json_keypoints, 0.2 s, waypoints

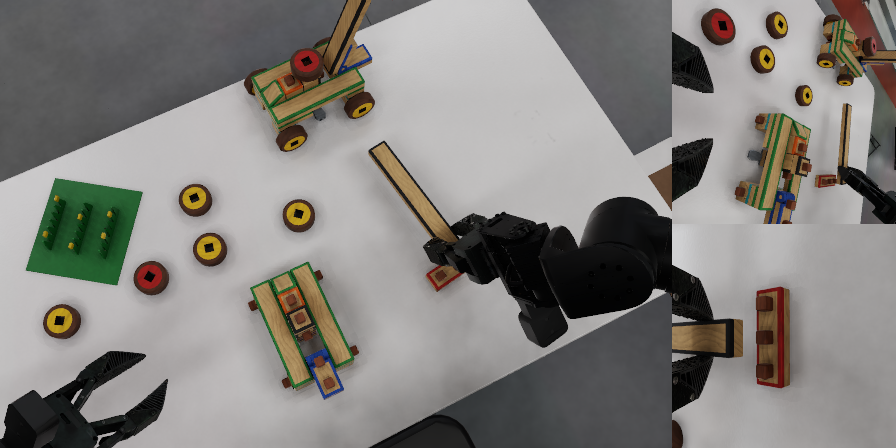R 414 -281 58, 49 8 -87, -14 99 0, 31. L 402 179 112, 28 -77 -57, -94 -34 0, 44. Camera 221 -8 1004, 28 -13 -95, -43 -90 0
{"right": {"points": [354.4, -289.8, 161.6, 417.3, -306.0, 57.5, 409.9, -255.4, 57.8]}, "left": {"points": [368.1, 271.9, 180.9, 371.7, 168.4, 112.2, 432.1, 190.3, 112.4]}}

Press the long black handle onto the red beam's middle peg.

{"right": {"points": [354.6, -290.4, 159.8, 415.1, -291.1, 55.7, 412.3, -271.3, 55.8]}, "left": {"points": [368.1, 272.0, 180.8, 371.1, 168.3, 112.2, 432.7, 190.6, 112.4]}}
